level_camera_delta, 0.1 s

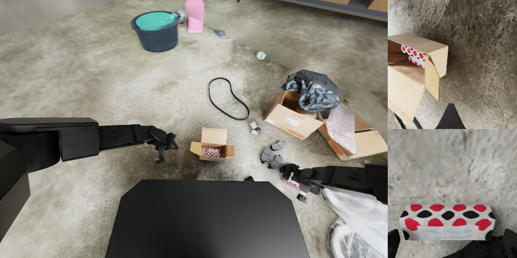R 509 735 115, 4 100 7, -85 0 52, 98. L -103 617 260, 58 82 -3, -82 58 3, 0. Base. Camera 773, -2 86 52, 100 2 0

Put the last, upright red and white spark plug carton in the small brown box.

R502502499500500500501 L500500500500500500500 B500500500
